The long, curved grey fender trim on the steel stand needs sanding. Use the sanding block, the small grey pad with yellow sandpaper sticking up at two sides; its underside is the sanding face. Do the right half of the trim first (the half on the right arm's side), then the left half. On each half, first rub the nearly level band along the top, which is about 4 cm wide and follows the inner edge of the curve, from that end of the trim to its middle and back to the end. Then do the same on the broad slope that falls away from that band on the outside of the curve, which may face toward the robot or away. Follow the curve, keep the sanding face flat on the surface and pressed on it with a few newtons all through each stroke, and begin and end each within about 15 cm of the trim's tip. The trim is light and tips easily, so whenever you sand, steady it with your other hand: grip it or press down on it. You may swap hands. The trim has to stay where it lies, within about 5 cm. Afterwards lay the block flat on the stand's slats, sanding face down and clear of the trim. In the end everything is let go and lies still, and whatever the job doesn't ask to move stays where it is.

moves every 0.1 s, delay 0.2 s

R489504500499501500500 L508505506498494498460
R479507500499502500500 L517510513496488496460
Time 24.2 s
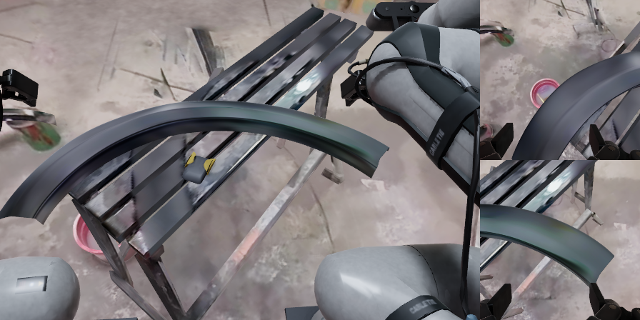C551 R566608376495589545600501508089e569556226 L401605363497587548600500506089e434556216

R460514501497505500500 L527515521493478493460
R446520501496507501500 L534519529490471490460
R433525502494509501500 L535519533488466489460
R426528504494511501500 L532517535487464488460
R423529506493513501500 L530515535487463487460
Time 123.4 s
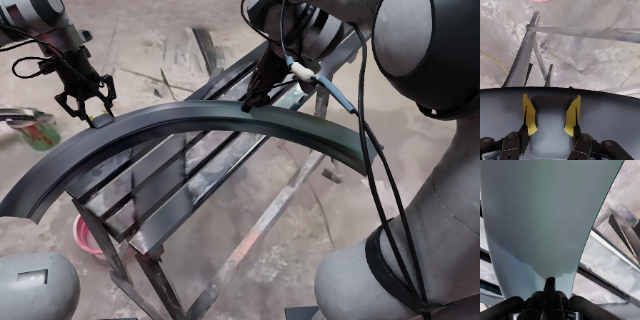C551 R508651414457590492507494400000e556533315 L418656403530590469577497564052e412540318

R506517492498497498500
R506517492498497498500
R506517492498497498500 L507500502496503499490
R506517492498497498500 L515500503493506499490
R506517492498497498500 L525501510492507499490
R506517492498497498500 L531503517492508500490
R506517492498497498500 L536504523494510502490
R506517492498497498500 L539505526494511503490
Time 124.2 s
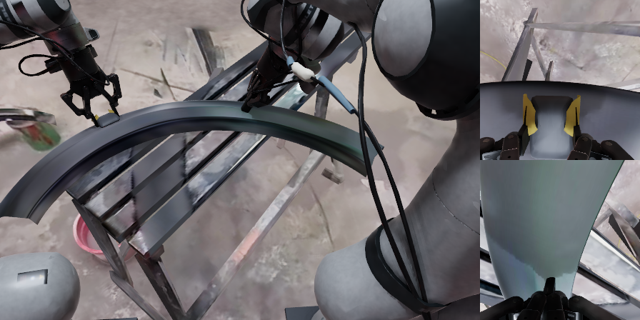C551 R508651414457590492507494400000e556533315 L422655404530589466579497561052e413541320

R506517492498497498500 L541506527495512503490
R506517492498497498500 L532507523495511503490
R506517492498497498500 L531507522495511503490
R506517492498497498500 L500500500500500500490
R506517492498497498500
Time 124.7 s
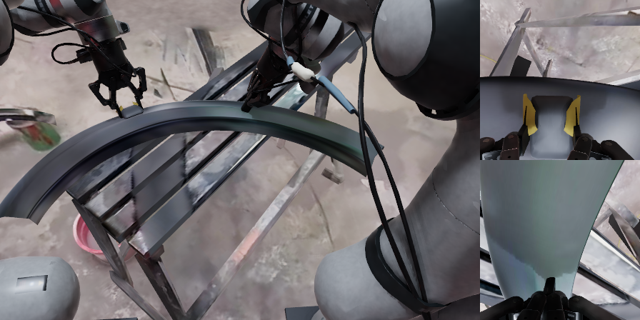C551 R508651414457590492507494400000e556533315 L435654410527589463584498555052e415545326

R506517492498497498500 L493500497
R506517492498497498500 L494500497
R506517492498497498500 L497500497
R506517492498497498500 L499500498
R506517492498497498500 L499499498
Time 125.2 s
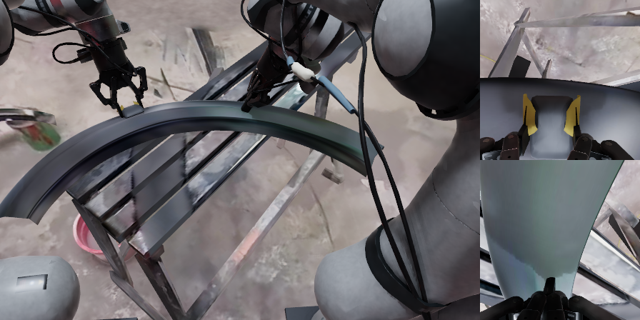C551 R508651414457590492507494400000e556533315 L435654411527589463584498555052e415546327

R506517492498497498500 L499499498
R506517492498497498500
R506517492498497498500
R506517492498497498500
R506517492498497498500
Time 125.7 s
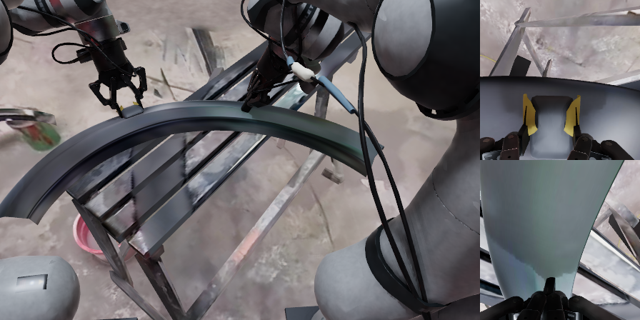C551 R508651414457590492507494400000e556533315 L435654411527589463583498555052e415545326

R506517492498497498500
R506517492498497498500
R506517492498497498500
R506517492498497498500
R506517492498497498500
R506517492498497498500
R506517492498497498500
